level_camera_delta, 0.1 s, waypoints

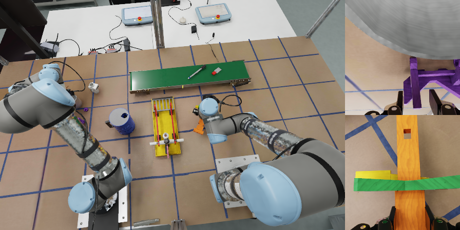R 169 952 426, 11 96 26, 91 0 -41, 38. L -656 955 417, 8 71 -70, 99 -1 11, 37. Camera 1019, -2 91 42, 100 2 0

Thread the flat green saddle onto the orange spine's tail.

R500500500499500499462 L500500501500499500497
